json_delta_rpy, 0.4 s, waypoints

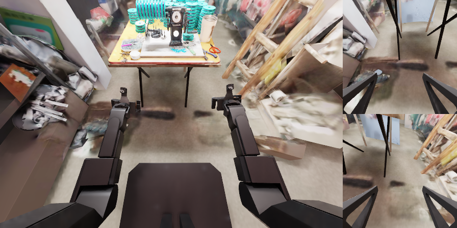R 616 -274 -99, 86 -9 -50, -1 -99 16, 99. L 604 272 -122, 82 9 -56, 2 -99 -13, 99. Base. Camera 218 26 401, 50 0 -86, 0 -100 0

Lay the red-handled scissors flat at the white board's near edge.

{"base": {"forward": 20.2, "left": 4.0, "turn_left": 0.0}}
